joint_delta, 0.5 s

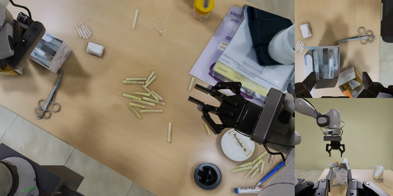R joints -120 -20 113 -137 93 70 -147, 444 -60 319, -6 100 0, 100 6 0, 30. L joints -32 -39 50 -156 35 122 82, 348 412 218, 0 0 -100, -100 5 0, 88. Camera 240 -39 1095, 18 10 -98, 48 -87 0

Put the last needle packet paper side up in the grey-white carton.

done
